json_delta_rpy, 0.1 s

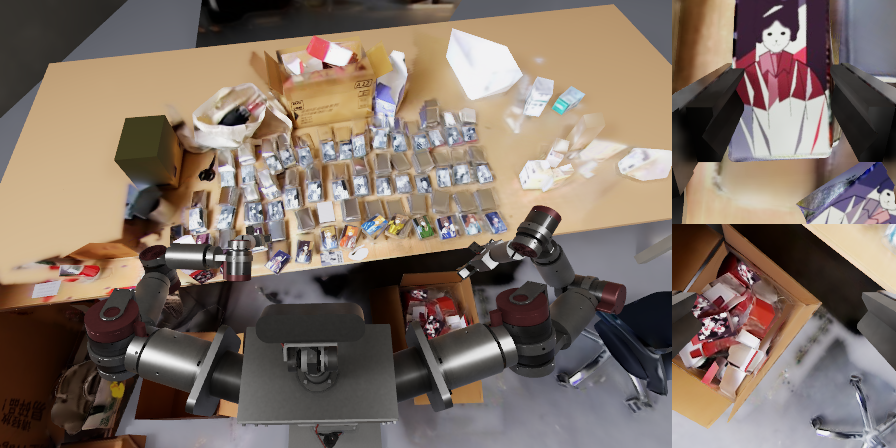R 321 -458 145, 31 3 -95, 62 -76 18, 83. L 460 262 54, 48 10 -87, 19 -98 -1, 44. Camera -142 -46 1216, 50 1 -87, -1 -100 -2

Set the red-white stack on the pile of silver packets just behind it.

{"left": {"position": {"x": 2.0, "y": 0.6, "z": 1.8}, "rotation": {"roll": -0.1, "pitch": -0.2, "yaw": 0.0}, "grip": 0.00}}
